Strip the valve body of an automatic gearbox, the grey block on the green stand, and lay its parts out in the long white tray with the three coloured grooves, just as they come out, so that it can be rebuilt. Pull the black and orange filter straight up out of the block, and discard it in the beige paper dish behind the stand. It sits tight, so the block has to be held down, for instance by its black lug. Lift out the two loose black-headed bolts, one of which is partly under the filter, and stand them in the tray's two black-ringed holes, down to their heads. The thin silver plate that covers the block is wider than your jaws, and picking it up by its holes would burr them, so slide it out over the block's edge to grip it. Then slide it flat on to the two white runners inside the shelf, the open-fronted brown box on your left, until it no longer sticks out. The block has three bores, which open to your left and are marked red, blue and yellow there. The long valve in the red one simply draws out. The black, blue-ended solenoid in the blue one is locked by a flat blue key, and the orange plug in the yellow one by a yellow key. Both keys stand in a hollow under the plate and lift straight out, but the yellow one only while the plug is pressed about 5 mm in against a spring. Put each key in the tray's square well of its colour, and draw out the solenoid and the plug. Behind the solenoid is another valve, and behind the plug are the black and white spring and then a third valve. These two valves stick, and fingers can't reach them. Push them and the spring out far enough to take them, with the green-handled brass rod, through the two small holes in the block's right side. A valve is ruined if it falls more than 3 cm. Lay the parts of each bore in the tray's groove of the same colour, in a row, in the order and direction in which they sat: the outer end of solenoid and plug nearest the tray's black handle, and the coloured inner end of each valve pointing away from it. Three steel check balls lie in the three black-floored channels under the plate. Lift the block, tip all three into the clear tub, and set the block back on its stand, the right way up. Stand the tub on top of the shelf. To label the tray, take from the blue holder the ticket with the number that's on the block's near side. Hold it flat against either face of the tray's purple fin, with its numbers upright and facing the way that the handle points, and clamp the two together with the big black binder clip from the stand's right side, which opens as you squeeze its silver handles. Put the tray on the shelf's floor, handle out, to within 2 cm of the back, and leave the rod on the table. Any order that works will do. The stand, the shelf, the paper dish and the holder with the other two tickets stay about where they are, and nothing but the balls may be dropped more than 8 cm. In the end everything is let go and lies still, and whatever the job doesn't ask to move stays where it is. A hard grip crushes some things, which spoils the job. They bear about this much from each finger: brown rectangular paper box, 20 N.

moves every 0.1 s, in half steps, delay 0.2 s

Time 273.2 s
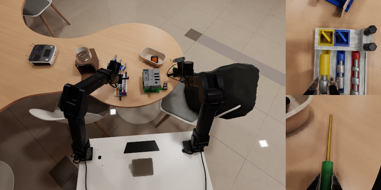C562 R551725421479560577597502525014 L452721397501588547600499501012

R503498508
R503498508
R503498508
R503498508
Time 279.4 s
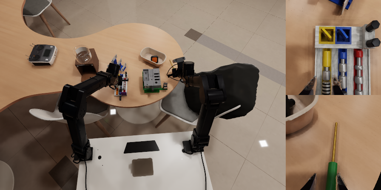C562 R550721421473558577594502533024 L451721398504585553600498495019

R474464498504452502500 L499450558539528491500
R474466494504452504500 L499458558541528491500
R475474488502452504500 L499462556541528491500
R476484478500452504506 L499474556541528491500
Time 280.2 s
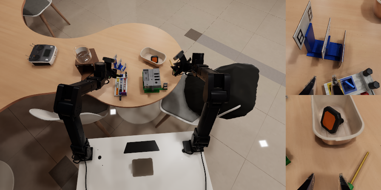C562 R543710417431553550560503580031 L447714417533552579593497464016

R481502436501452506500 L504484524520516496500
R482506426501452506506 L505484514514510497500
R483508420503452506500 L505482508510506499500
R484508422503454508508 L506484504506504499500
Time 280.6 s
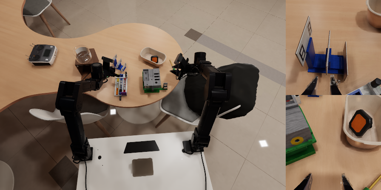C562 R541711408421552532539503592036 L447715420539545581591498458015

R486508431501460508506 L504486504504504498500
R489504441501468508500 L504486504504504498500
R490500451501474508505 L506488502504504498500
R491498461501480508500 L502492502
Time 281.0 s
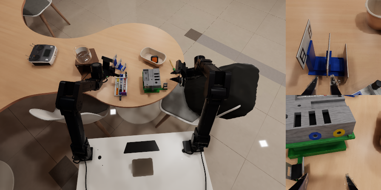C562 R539713395414550512515502599044 L447714421539544581590499457015

R493498469499484508500 L500492502
R494496475499488506500 L500494502
R494496477498490506500 L500496502
R495494486498494506500 L502496500
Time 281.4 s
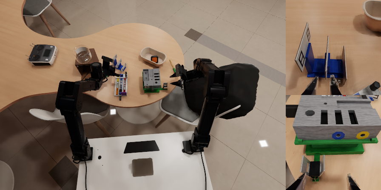C562 R538714390413550503504500600048 L447713421540543581590499456015

R495496486498494506500
R495498484498492506500
R494498479498492506500
R495498484496494506500
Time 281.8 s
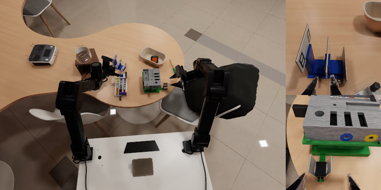C562 R538714388413549499499499600048 L447713421540543581590499456015

R497496490496498506500
R499496494496500504500
R498496496
R498496496
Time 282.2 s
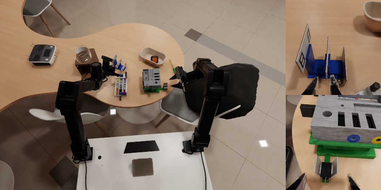C562 R538714386413548497496499600048 L447713421540543581590499456015

R496496496
R496496498
R498496500
hold
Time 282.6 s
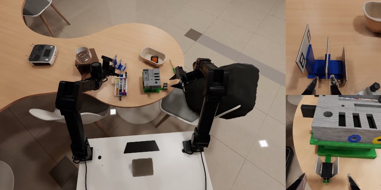C562 R538714386412548497496500600048 L447713421540543581590499456015

hold
hold
hold
R490512499496500502500 L505512512
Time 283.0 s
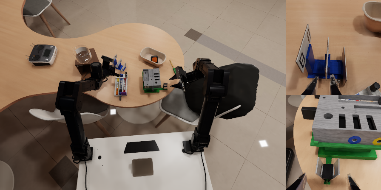C562 R537713386412547496496501600048 L447713421540542581590499456015

R484524501 L510524521
R486522501496500500500 L508522519
R482518500 L509522515500498500500
R482516500496500500500 L508516519
R484514501 L507518517
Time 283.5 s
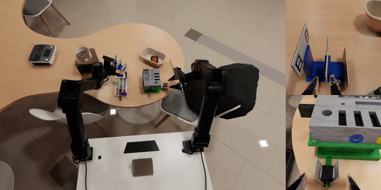C562 R535717386412547495496503600048 L449715424540542581590500456015

R486510501 L505516514
R486510501 L505514512
R484508499 L505514512
R486508499 L503512508
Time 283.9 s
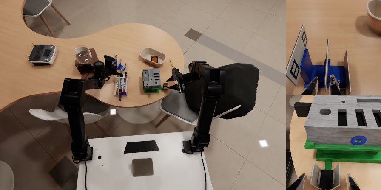C562 R532719386412547494496504600048 L450717427540541582590500456015

R486506501 L502510504
R486504503 L500506504
R490500501 L500508502
R496498502 L500508502
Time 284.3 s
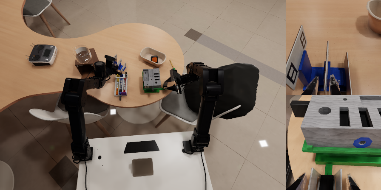C562 R529721386412547494496505600048 L450717427540541582590500456015

L500508502
R500496502 L500506502
R500496502502502500460 L500504500498498500486
R500496502502502500460 L500502500498498500486
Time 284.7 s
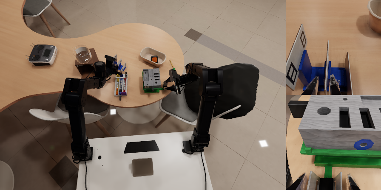C562 R529721386412547494496505600048 L450718428540542582590500456015

R500496502502500500466
R502504498500500498481
R502504498500500498481
R502504498500500498481
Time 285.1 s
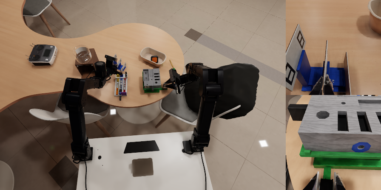C562 R529720386411546495497505600019 L451718428539542582590499457001

R502502500
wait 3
R502488500 L500490498
R500474498 L500476498
R498462500 L500464498
R498456502 L500454500
R498444500 L504458476504512500500
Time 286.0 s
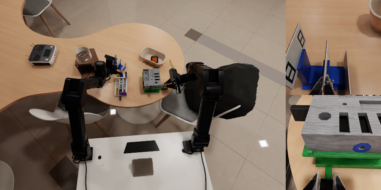C562 R529717386412548495497504600019 L450716427539544581590499457001

R498430498 L506468450504524500500
R497418494 L511480439504530500500
R495416488 L509486443504528500500
R495416486 L511486447504528500500
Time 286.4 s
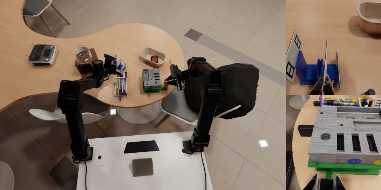C562 R529705385412548495497504600019 L451712419548544576585498447001

R487420485 L510484449504528500500
R479420482 L510486449504528500500
R473420482 L511488447504526500500
R481444486 L509490463504520500500
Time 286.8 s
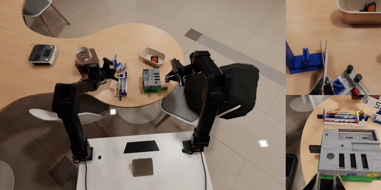C562 R527690383412548495497503600019 L452711409559544568576498435001

R463464487 L507488464506520501500
R439476485 L507488460504522500500
R421472483502500504490 L508488451504526498500
R447478491 L507490464504520498500
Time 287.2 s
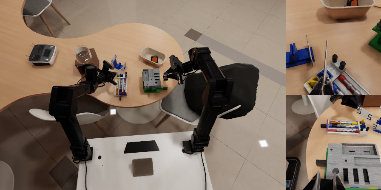C562 R521684380412548495496504600020 L453710403565544562570498428001

R448488496502504504490 L507490466504520498500
R436498493 L507490462504522500500
R421496489 L508490455504526500500
R442492495 L509492465502520498500
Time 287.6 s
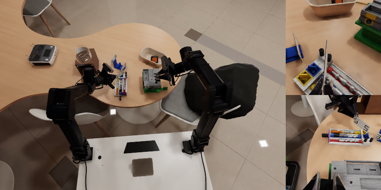C562 R510683377412548496497504600020 L453709397572543555561498421001

R444500499501504506490 L509492467502520498500
R434510496501502506490 L507490464504522498500
R422512495 L508490458504526498500
R444504497 L507490468502520498500
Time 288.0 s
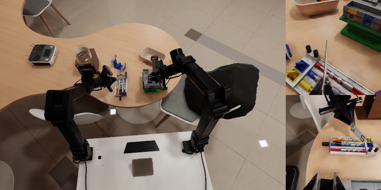C562 R498685375412548497498503600020 L454709391577543546552498415001

R448516502 L507490468502522498500
R440530501502502502490 L507486468504524498500
R428538500 L507486462504526496500
R448522502 L507488470504520496500
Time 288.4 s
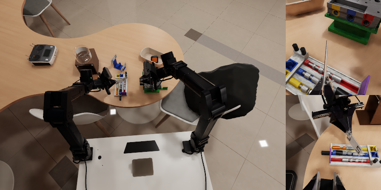C562 R486690374412548497498503600020 L454709385583544536541498409001

R453524504501502506490 L505488468504524496500
R448534504501502506490 L505486462504530496500
R451534504 L507488464502526496500
R460524503 L508494458500528496500
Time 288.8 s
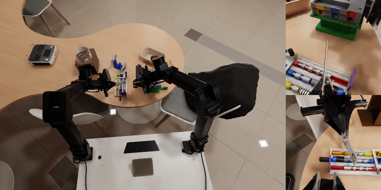C562 R478696374412547498499502600020 L454707381586544527530499405001

R465516505 L508490455500534496500
R476510502 L508500451501538494500
R486502501 L506512448501536494500
R494496503 L505524462501524494500
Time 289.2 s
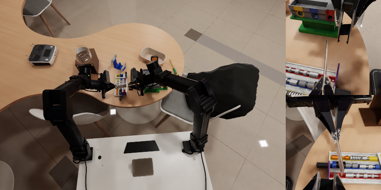C562 R473701373412547499500502600020 L455707375589544510512499401001

R494496503 L504524478501512494500
R494496501 L505520492503506492500
R494496501 L504518494501504492500
R496494502 L504510496501502492500
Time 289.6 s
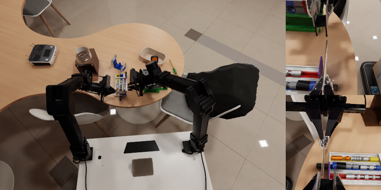C562 R473701374412547499500502600020 L455713370589545501502499400001

R496496500 L504506496501500492500
R496496498 L504506498501500492500
R498496498 L504508498501500494500
L504508498499500494500
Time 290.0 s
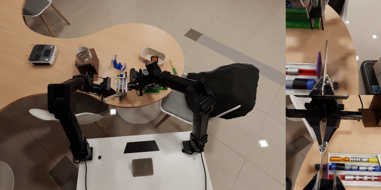C562 R472701374411546499500502600020 L455716370590544500501499400001

L504508498499500494500
L504504496499500494500
L504496496501500494500
L504494496499500494500
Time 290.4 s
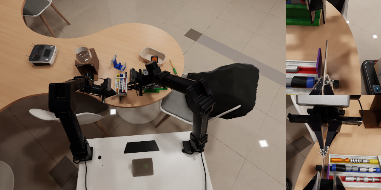C562 R472700374411546499499502600020 L455718370590544501501500400001

L504494496499500494500
L504492496499500494500
L504492496499500494500
L502494496499500494500
L502496498
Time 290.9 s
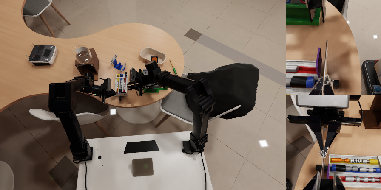C562 R472700374411546499499502600020 L456718370590543501501500400001

hold
hold
hold
hold
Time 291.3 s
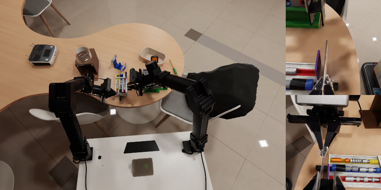C562 R472700374411546499499502600020 L456717370591542500501499400001

L502512504
L503522510
L505522514
L504514518
R480502498 L503506512
